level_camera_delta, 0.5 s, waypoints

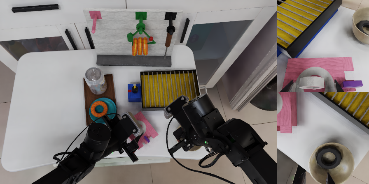R 138 628 129, -15 96 24, 82 -2 57, 25. L -7 693 153, 68 54 50, 59 0 -81, 49. Camera 761, 0 93 38, 100 0 0

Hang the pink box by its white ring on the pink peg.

R500500500500500500501 L506502506501499499458
